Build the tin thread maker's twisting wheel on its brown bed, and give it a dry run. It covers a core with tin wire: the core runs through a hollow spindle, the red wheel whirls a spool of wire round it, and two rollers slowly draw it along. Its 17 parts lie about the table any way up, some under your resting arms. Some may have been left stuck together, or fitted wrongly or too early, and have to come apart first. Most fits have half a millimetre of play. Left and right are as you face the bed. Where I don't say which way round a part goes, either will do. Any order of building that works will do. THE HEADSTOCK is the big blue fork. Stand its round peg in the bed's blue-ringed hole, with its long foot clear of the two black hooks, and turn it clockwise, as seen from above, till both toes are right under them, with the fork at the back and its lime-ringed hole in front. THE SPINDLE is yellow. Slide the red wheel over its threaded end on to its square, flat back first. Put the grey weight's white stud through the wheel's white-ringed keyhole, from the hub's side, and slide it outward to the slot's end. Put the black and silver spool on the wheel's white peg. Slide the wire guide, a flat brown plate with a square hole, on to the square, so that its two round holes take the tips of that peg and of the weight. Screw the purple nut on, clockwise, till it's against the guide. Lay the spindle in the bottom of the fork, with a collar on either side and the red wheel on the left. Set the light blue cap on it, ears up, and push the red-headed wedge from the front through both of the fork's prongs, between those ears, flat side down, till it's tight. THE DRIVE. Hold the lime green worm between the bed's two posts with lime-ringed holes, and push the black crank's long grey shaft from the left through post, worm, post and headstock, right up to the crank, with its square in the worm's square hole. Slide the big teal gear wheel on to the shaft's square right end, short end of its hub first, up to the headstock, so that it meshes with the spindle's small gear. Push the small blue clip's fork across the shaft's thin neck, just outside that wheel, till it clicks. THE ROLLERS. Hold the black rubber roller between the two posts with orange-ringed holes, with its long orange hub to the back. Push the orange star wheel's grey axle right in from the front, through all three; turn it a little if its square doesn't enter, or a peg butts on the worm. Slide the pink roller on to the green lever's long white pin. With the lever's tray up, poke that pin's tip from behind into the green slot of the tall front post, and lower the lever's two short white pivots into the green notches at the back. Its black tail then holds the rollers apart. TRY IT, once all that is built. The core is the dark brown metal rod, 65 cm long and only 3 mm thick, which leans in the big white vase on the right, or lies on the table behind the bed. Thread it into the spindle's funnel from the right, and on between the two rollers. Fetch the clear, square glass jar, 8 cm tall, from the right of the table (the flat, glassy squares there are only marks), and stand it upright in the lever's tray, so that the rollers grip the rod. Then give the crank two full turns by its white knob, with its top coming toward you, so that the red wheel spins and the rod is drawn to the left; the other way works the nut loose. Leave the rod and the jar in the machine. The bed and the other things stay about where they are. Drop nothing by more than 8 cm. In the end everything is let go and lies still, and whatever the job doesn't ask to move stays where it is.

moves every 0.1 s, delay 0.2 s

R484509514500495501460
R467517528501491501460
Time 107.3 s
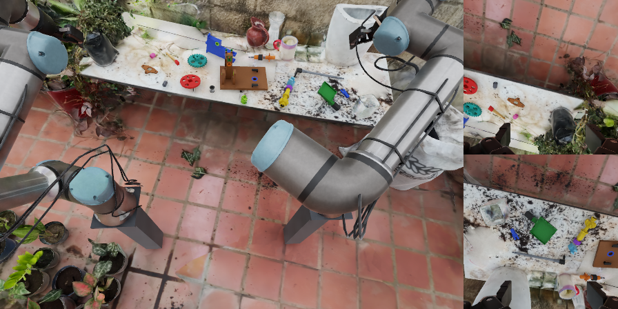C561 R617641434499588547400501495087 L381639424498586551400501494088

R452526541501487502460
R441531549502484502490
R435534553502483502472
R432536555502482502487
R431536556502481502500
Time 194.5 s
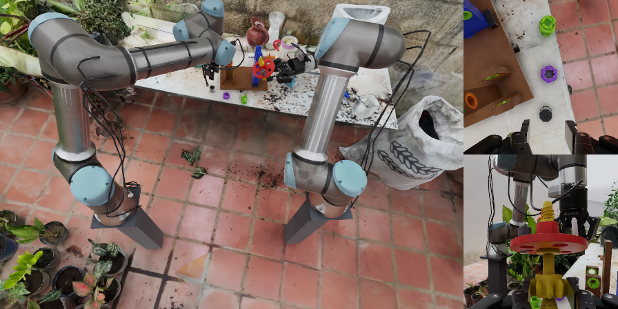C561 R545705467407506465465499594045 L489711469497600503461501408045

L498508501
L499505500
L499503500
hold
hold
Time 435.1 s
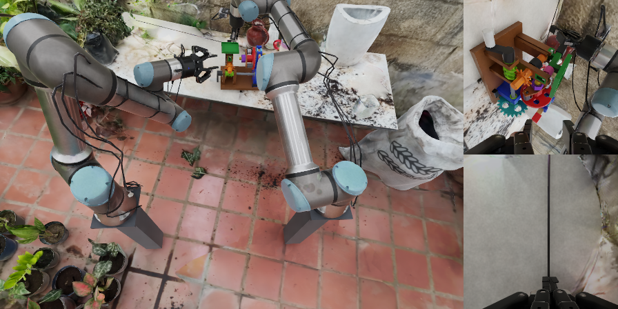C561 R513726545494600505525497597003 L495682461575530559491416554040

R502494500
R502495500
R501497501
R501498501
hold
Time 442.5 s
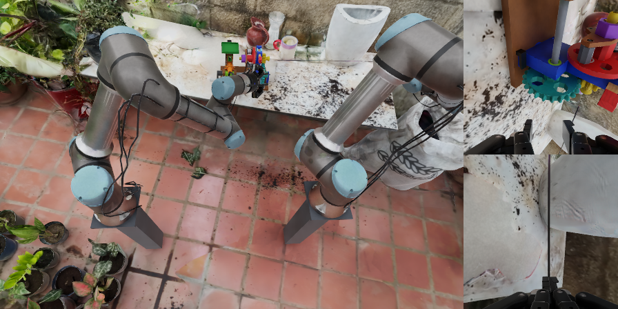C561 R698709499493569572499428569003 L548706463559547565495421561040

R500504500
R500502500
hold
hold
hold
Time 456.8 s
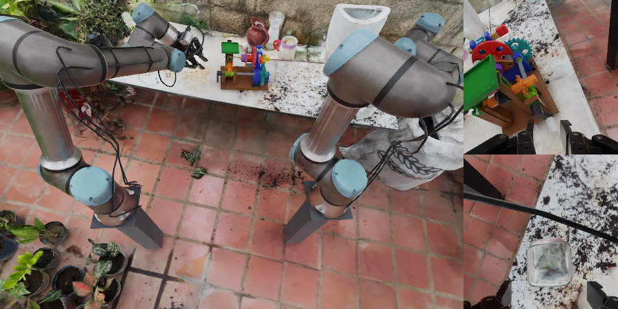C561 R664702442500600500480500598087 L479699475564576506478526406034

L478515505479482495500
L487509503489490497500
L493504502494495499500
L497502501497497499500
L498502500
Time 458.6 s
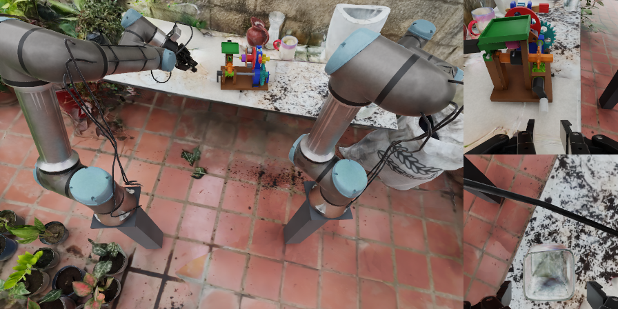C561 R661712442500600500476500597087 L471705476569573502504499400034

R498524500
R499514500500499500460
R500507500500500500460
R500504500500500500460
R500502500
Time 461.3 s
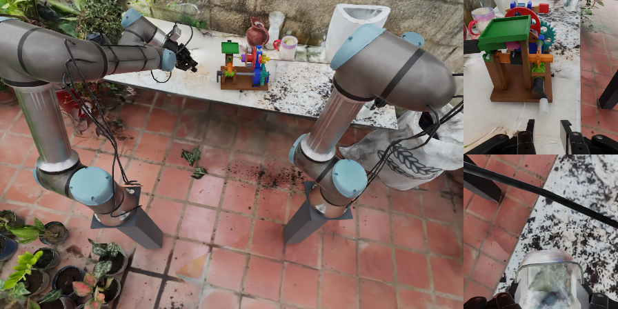C561 R660720442499600499474501597068 L471705476569573502504499400034

R497421501501499499490
R493416502
R472428510501493500490
R451441517501488500490
R433455523501483500490
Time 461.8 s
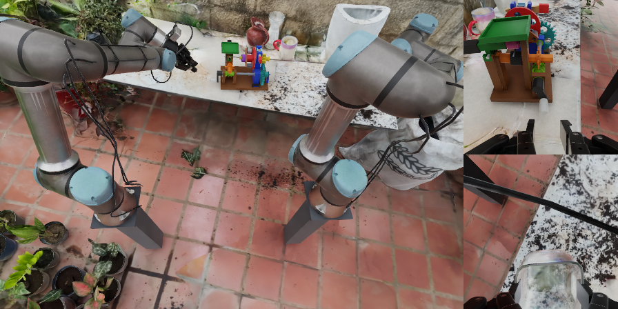C561 R659699443500600499473501596068 L471704476569573502504499400034

R421464527501480500490
R415469529501478500490
R412472530500478500490
R411473531500477500490
R410474531500477501490
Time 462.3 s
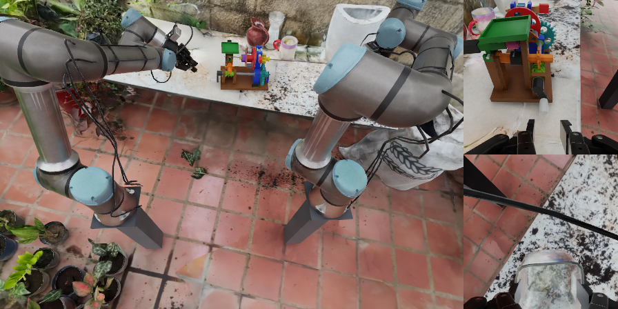C561 R638688450500600500456500590068 L471704476569573502504499400034

R410476531500477501490
R410478531501477501490
R409479531501478501490
R409479531501478501490
R409480531501478501490
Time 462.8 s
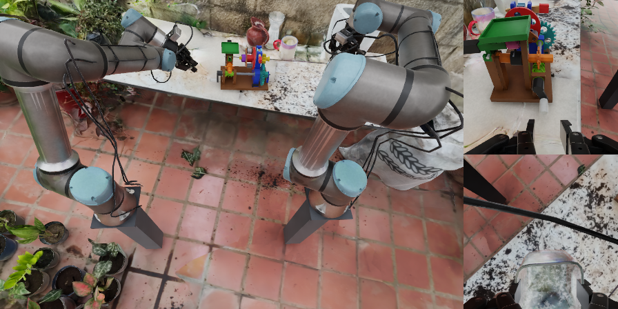C561 R611681460499600500435499576068 L471704476569573502504499400034

R408481531500477500490
R408482531500477500490
R408483531500477500490
R408483531500477501490
R408484531501477501490
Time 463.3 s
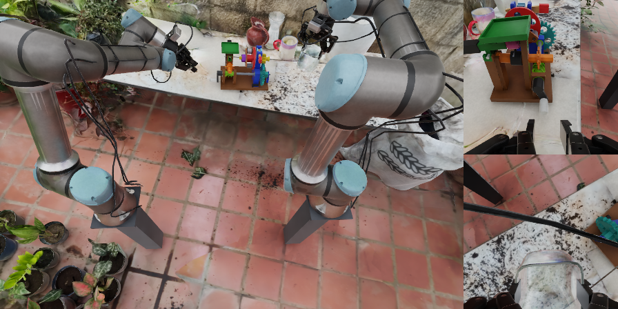C561 R583676469498600500419499559068 L471704476569573502504499400034

R408485531501477501490
R408486531501477501490
R408487531500477501490
R408488531500477501490
R407488531500476500490
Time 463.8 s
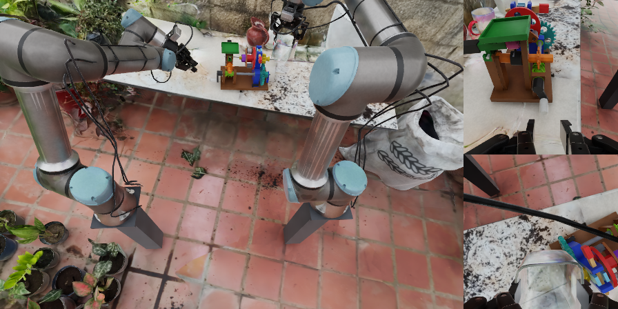C561 R556672479498600500408498538068 L471704476569573502504499400034

R407489531500476500490
R407490531501476500490
R408491531501476501490
R415496528501478501490
R422501526500480501490
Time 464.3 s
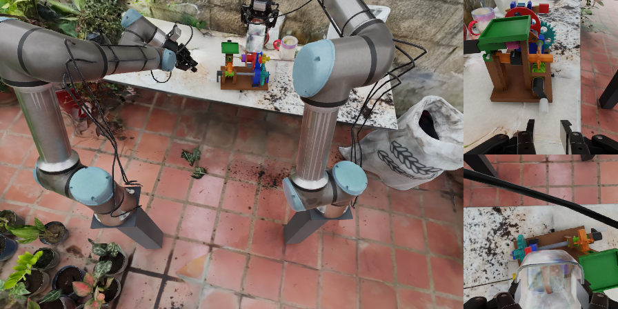C561 R528669488497600499401497514068 L471704476569573502504499400034

R443510518500486501490
R463517511500491500490
R479515505500495500490
R490511502
R495505501
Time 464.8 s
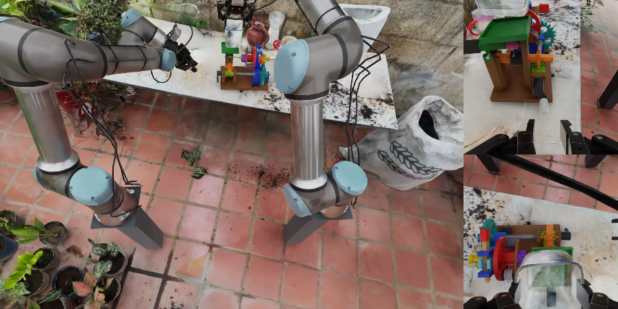C561 R509671494497600499400497498068 L471704476569573502504499400034

R498503501
hold
hold
hold
hold
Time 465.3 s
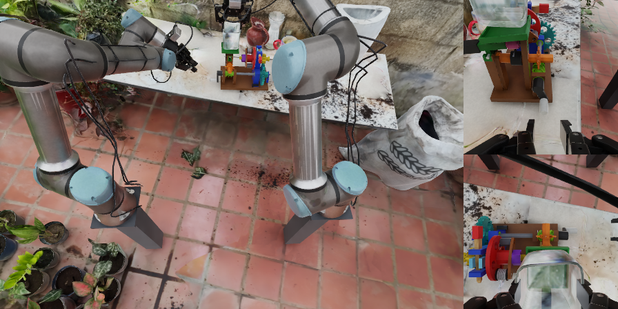C561 R508673495497600499400497497068 L471704476569573502504499400034

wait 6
R499503498
R498506498
R498509497
R497510497
R498509496
R499507496
R499506496
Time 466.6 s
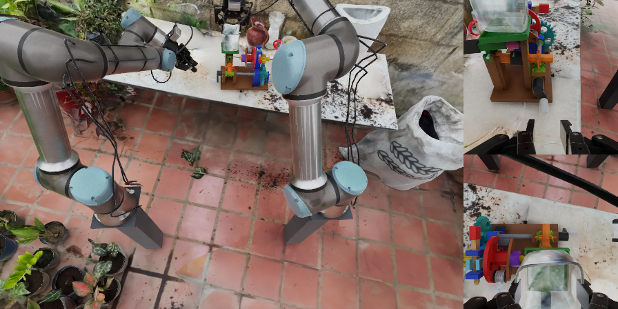C561 R508675494497600499400497497068 L471704476569573502504499400034

R499505496
R500504497
R500504497
R500503498
R500503498
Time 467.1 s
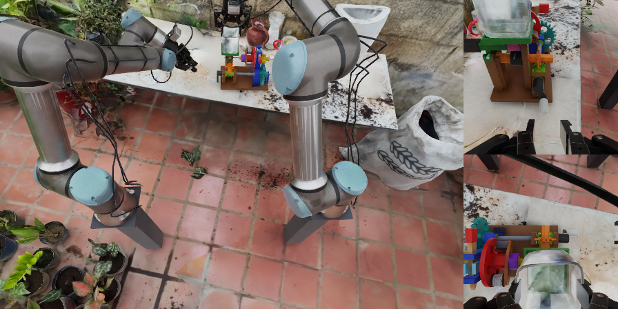C561 R507678493497600499400497497068 L471704476569573502504499400034

R500503499
R500503499
R499504499
R499505499
R500500500
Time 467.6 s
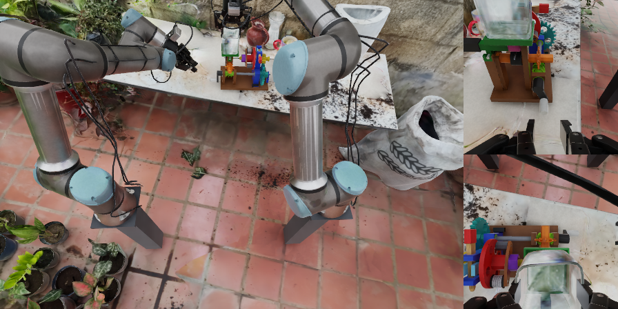C561 R508678493497600499400497497068 L471704476569573502504499400034

hold
R500499500
hold
hold
hold
hold
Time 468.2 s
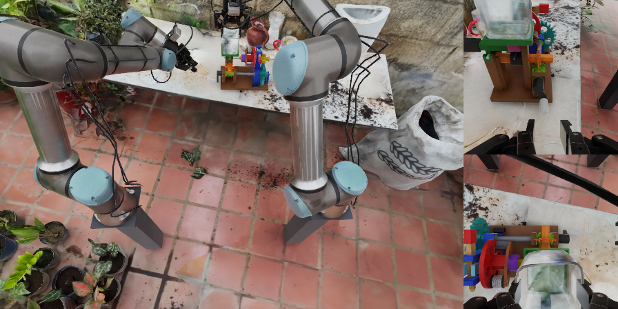C561 R507678493497600499400497497068 L471704476569573502504499400034

hold
R500500500500500500519
R500500500500500500519
R500500500500500500519
R500500500500500500519
R500500500500500500517
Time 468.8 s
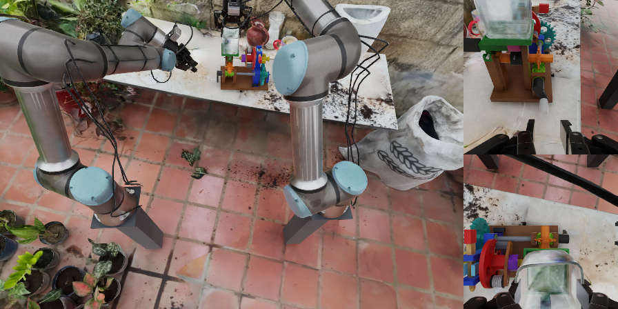C561 R507678493497600499400497497070 L471704476569573502504499400034

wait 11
R501493500 L512511501500501501500
R501486500 L523523501
R501471500 L535534502
R502458500 L542541503501501501500
R514456498 L534533502
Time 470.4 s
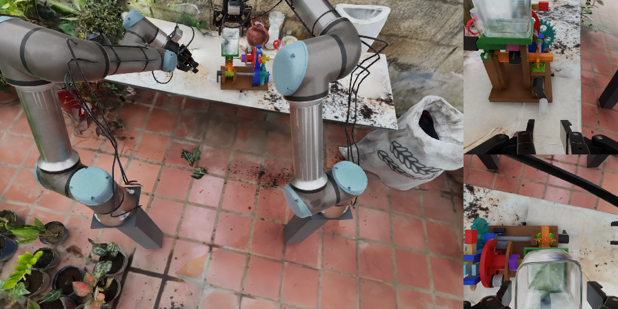C561 R507676493497600499400497497087 L474708476568573501503499400034

R527457496 L524523502
R547467493 L514513501
R562474490 L508507501
R574482487 L504503501
R581488486 L503501501
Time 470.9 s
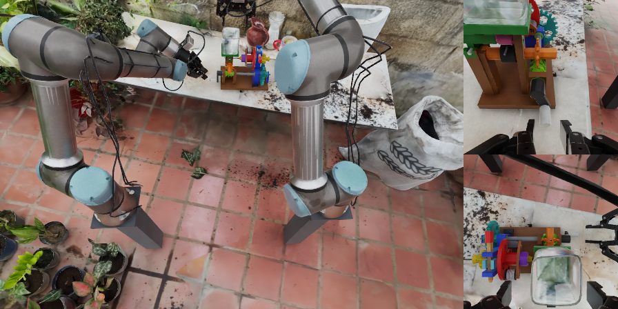C561 R515664492497600499400497497087 L482716477568574501503499400034

R584491485
R586492485
R586493485
R586493485
R566495488
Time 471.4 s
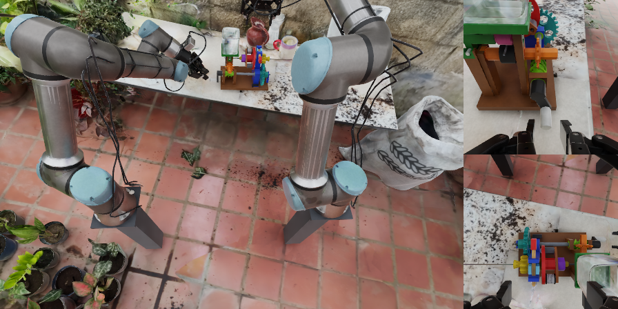C561 R539662488497600499400497497087 L482716477568574502503500400034

R545496491
R526497495
R513498497
R506498499
R503498499
